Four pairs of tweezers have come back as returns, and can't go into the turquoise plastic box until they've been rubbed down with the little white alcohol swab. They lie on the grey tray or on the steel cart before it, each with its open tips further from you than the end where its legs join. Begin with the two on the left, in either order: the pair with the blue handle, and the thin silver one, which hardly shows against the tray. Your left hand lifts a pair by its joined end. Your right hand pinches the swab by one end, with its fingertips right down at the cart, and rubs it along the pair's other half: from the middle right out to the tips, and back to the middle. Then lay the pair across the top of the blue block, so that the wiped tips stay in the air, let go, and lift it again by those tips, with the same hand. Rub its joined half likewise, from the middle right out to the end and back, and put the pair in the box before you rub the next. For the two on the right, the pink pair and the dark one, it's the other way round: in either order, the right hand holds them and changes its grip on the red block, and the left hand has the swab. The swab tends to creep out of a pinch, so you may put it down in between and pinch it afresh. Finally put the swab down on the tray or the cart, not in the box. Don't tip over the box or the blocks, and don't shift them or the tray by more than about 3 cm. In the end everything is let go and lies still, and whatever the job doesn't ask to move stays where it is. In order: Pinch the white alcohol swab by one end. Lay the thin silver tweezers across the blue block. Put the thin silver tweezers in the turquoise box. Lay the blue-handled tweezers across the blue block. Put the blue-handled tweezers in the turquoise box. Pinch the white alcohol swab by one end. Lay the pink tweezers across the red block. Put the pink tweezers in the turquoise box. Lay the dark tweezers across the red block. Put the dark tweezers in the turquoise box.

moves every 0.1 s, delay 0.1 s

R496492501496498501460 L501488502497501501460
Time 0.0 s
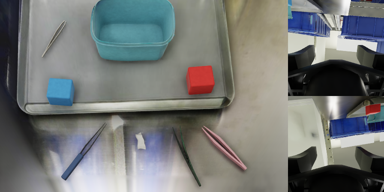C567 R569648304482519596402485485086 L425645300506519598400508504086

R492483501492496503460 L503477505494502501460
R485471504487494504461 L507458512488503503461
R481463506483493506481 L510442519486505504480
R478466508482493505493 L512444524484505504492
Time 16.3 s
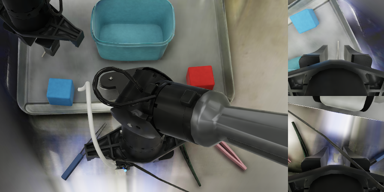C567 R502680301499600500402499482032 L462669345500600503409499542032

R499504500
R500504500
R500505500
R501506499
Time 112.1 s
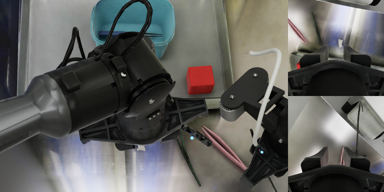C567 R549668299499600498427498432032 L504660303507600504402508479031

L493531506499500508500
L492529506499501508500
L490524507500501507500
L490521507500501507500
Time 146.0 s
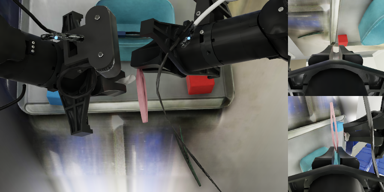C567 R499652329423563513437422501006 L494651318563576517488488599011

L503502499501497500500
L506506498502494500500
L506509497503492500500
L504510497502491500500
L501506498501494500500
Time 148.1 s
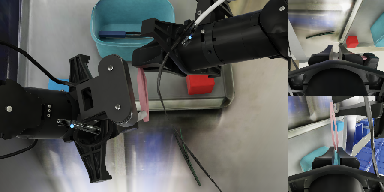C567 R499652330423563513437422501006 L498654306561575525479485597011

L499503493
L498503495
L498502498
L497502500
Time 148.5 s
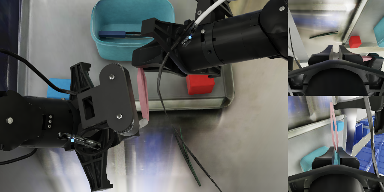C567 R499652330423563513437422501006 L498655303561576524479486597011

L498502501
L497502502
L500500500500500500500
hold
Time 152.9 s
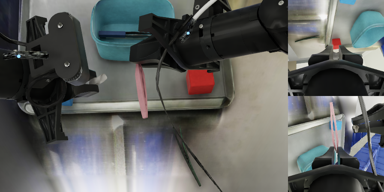C567 R498650330423563512437423499006 L484649317560575528478482596011

R498498509508492493495 L468498490498501500500
R497498512510490492495 L462499489
R496499515512488491495 L467499489497502500500
R496500517514486490495 L472500488497502500500
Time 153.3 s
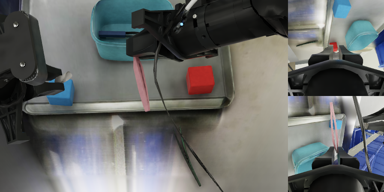C567 R497648332426566510433427486006 L471647317560575530477480595011

R495501519516485489495 L485501489497502499500
R495501519517484489495 L495503490496502499500
R496501520517484489495 L501505491496502499500
R496501521517484489495 L502505491496502499500
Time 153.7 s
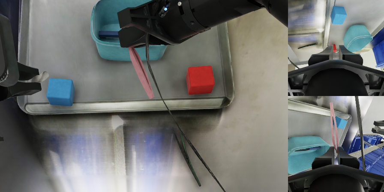C567 R494648337431573506431437465006 L465646316559575531477479595011

R496500522518484489495 L503505491496502499500
R495499522519484489495 L503505491496502499500
R495498523519484490495 L502503493496501499500
R495497523519485490495 L502502496
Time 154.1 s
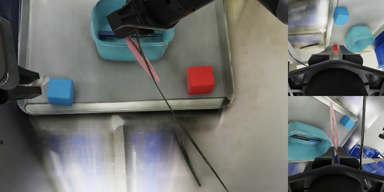C567 R492649341439579504434452443006 L465646315560575528478481596011

R496496524519485490495 L501501498
R495495524519485490495
R495495525520484490495
R495495525520484490495
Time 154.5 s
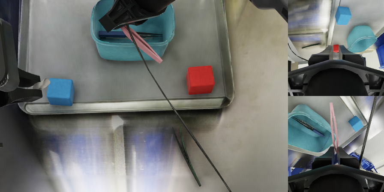C567 R489650346447585506442469425006 L465647314560575527479482596011

R496496525520484490495
R496497525520484490495
R497502523517486491495
R498504521515489492495
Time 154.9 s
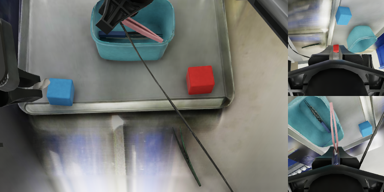C567 R487652351455589508456486411006 L465647314560575527479482596011

R499504519512492493495
R500500518511494495495
R501497515509497497495
R502496513508499498495
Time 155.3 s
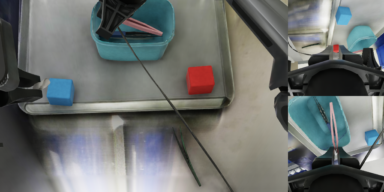C567 R486657353461592508465493407006 L465647314560575527479482596011

R502496512508500499495
R502496512507500499495
R502496512507500499495
R502496512507500499495
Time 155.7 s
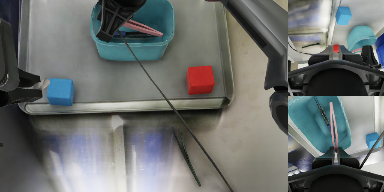C567 R486659353463593508466494406006 L465647314560575527479482596011

R502492512508500500495
R502489513508500501495
R501488512508501501495
R502488513508501501495
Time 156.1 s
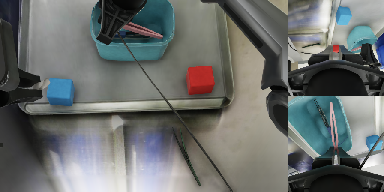C567 R486661353464593507466494406006 L465647314560575527479483596011

R502488513508501501495
R502488513508501501495
R501488511507501501495
R500490508505501501495
R500492505503500501495
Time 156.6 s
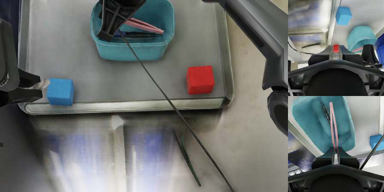C567 R486660355464593511466498406006 L465647314560575527479483596011

R500495503
R500496502
R499497502
R499498501
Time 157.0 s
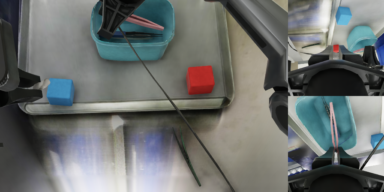C567 R486659356464592513466500406006 L465647314560575527479483596011

hold
hold
R501502499
hold
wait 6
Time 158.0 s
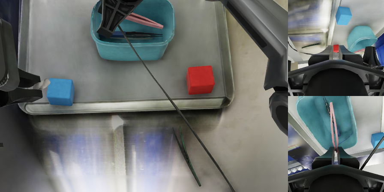C567 R486658356464592513466500406006 L465647314560575527479483596011

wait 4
R499509501499500499495
R499519501498500497495
R499529501497500495495
R500536501497500493495
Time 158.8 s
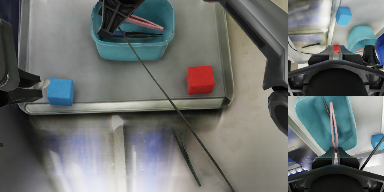C567 R486661356465593512466499406006 L465647314560575527479483596011

R500535501497500494495
R499530501498500495495
R500525501498500497495
R500522500498501497495
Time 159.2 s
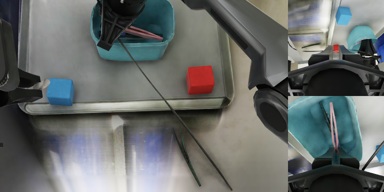C567 R486671357470595509467499406006 L465647314560575527479483596011

R500516499
R501511499
R501507498499500498514
R501505499499500498511
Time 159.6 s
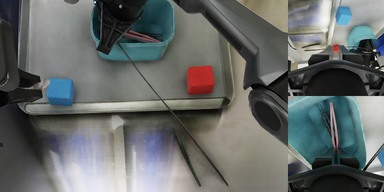C567 R486674357471595509466498406008 L465647314560575527479483596011

R501505498499500498507
R501505498
R501503499
R501502499
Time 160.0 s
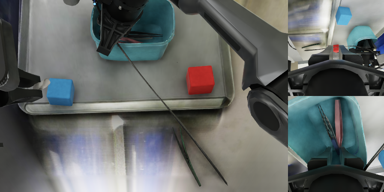C567 R486675357471595508467498406017 L465647314560575527479483596011

R501489499501500501516
R501476499502501503516
R503458495504502505508
R506445490504504507500
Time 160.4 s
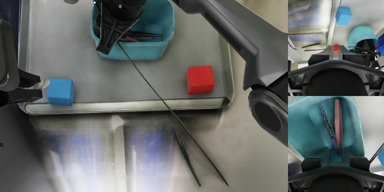C567 R486672357470595510466499406032 L465647314560575527479483596011

R512459478501508504500
R517478468497512501500
R518495464495513498500
R519501465496514497500
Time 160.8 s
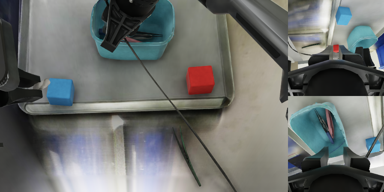C567 R490659349469594513458498409032 L465647314560575527479483596011

R520502466496514497500
R519502467497514497500
R520504467496514497500
R520506466496514496500
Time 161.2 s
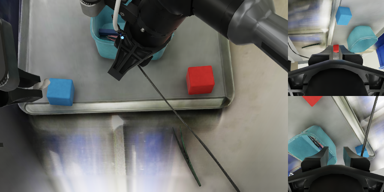C567 R497658336475596512444496417032 L465647314560575527479483596011

R520507467496514495500
R521508467495514495500
R522508466495514495500
R523509466495514494500
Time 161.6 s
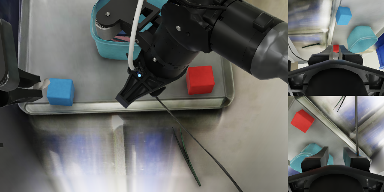C567 R504658324480597511431494428032 L465647314560575527479483596011

R523510465494514494500
R525512463493514493500
R526513463493513492500
R527513462493513491500
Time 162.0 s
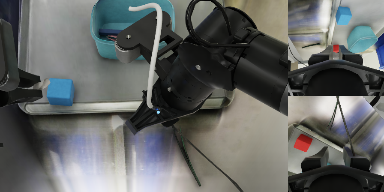C567 R510657312484598509420493440032 L465647314560575527479483596011

R527514462493514491500
R527514463492513490500
R526523465492512490500
R524529470493511490500
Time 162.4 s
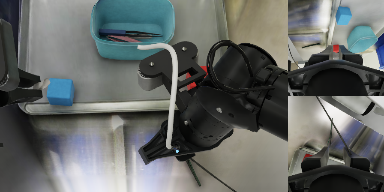C567 R517658300489599506412493453032 L465647314560575527479483596011

R521530476494508491500
R514531487496505492500
R508531495497502494500
R506530498497500494500
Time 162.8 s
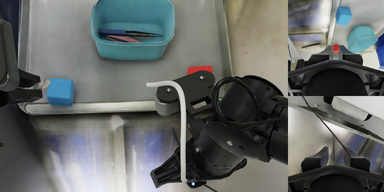C567 R522663292493600502408495462032 L465647314560575527479483596011

R506530499497500494500
R506526498497500493500
R507525498497499493500
R507524498497499493500
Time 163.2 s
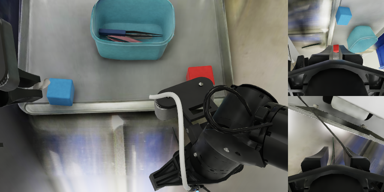C567 R522667292493600502407494463032 L465647314560575527479483596011

R507525499497499493500
R507525499497499494500
R508525498497499494500
R508522498497499493500
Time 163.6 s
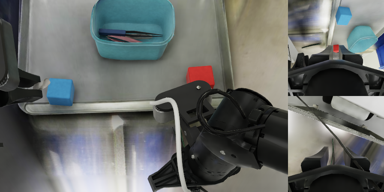C567 R522670293493600502407495463032 L465647314560575527479483596011

R508519498497499493500
R508517498497499493500
R508516498497499494500
R508516498497499494500
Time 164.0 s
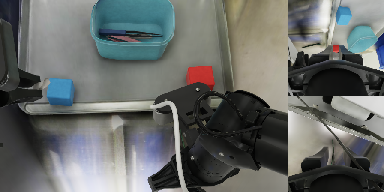C567 R522671293493600502407495463032 L465647314560575527479483596011

R508516498497499493500
R507512498498499495500
R505507499499499496500
R503503500
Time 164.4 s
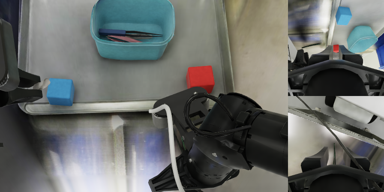C567 R523675292497600500407498463032 L465647314560575527479483596011

R502501500
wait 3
R501504500
R500508500
R500512500
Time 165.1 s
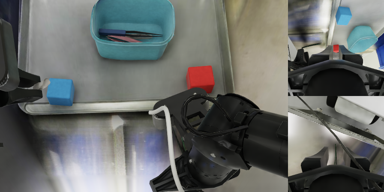C567 R524676292499600500407499462032 L465647314560575527479483596011

R499513500
R499513501
R499512501
R499508501
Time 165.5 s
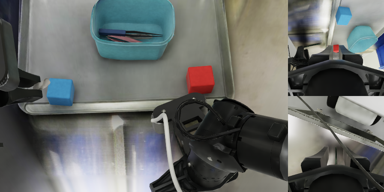C567 R524679292500600499407500462032 L465647314560575527479483596011

R499504500
hold
hold
R500501500500500501468
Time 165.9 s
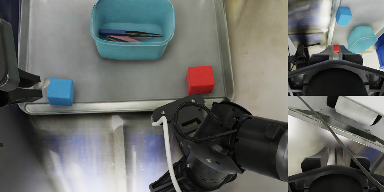C567 R524681292500600500407499462032 L465647314560575527479483596011

R500501500500500501468
R500501500500500501483
hold
hold
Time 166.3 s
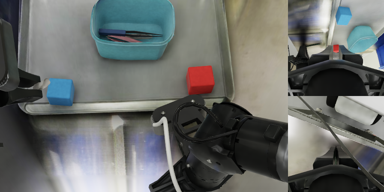C567 R523681292499600500407499462003 L465647314560575527479483596011

hold
R498488501499501503498
R496476502498501505498
R489467507496503511498
R483461512495505517498
R479463514494505521498
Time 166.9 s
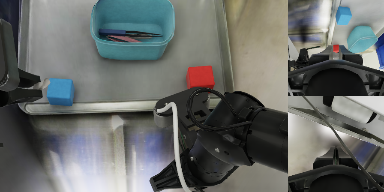C567 R522676293492600498407492464003 L465647314560575527479483596011

R477466514493505523498
R476468514493505524498
R474468514493505524498
R473467514493505525498
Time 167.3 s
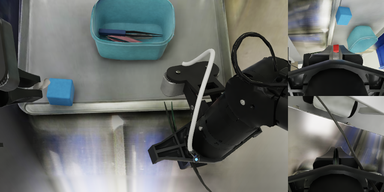C567 R516668298470595491410469471003 L465647314560575527479483596011

R473466515493505526498
R472466515493505526498 L513499500496503499500
R472466514493506526498 L525498499492505498500
R474469512493505524498 L537496498488506497500
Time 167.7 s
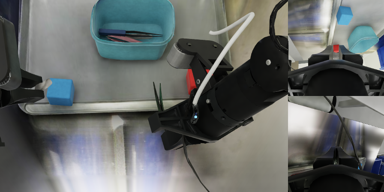C567 R510661302448584488418446479003 L467647314561576524480485597011

R476470511494504522498 L543495498487507498500
R478472509494503520498 L543494497486507498500
R481474507495502516498 L538497497489507499500
R484476505496502513498 L532500497491506499500
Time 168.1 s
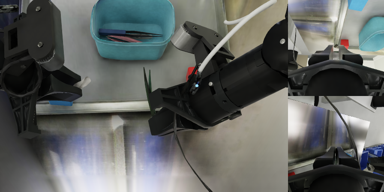C567 R505657305434574487427433486003 L479646314564576510485500599011

R486478503497501511498 L527501497494505499500
R488479502497501510498 L522499497496504499500
R489480501497500510498 L519496497497503498500
R489480500497500509498 L513494497498502498500
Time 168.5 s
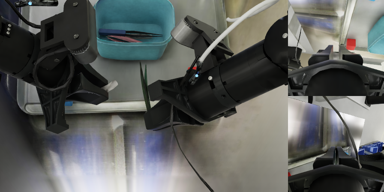C567 R504656307430570487431428488003 L488649314564577499490510599011

R490481500498500508498 L510495497
R490482499498500508498 L509496497
R491482499498500507498 L510496498
R491482499498500507498 L510496499
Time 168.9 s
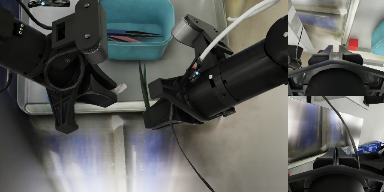C567 R503655307428568486433427489003 L491651313564576495491514599011

R492485500498500506498 L510497501
R495489500499500504498 L509496502502500498500
R497493500 L507494502503501498500
R499497500 L505492502503501498500
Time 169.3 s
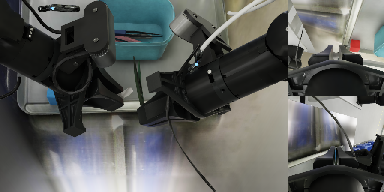C567 R501652307425564485436424490003 L493652313564576494491515598011

L504491501503501498500
L504490501504500498500
L503490501504501499500
L503491501504501499500
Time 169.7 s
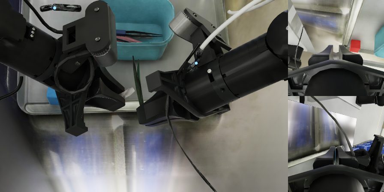C567 R501651307425564485437423490003 L493653313565576494491516598011

L502491501503501499500
L501493500
L500494500
L500497500
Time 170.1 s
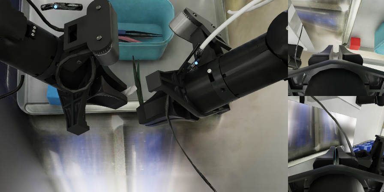C567 R501651307425564485437423490003 L494651313565576495492514599011

hold
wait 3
L502503500
L505507500
L507511501500500499500
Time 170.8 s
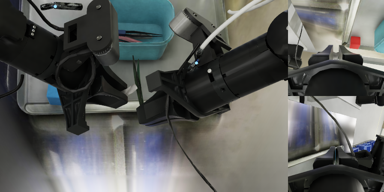C567 R501651307425564485437423490003 L494650313565576495492513599011

L507513501
L506513501
L503511499
L502510499
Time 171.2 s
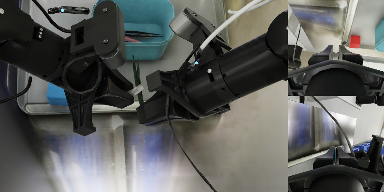C567 R501651307425564485437423490003 L497652314566575497493510599011

L501510498
L500510504
L499510509
L497510514
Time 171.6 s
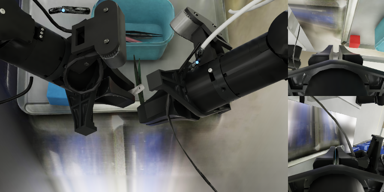C567 R501651308425564486436423491003 L497652315566575497493510599011

L495510516497499500500
R498499497 L493509519
R498499497 L493509519
R499500497 L495508512
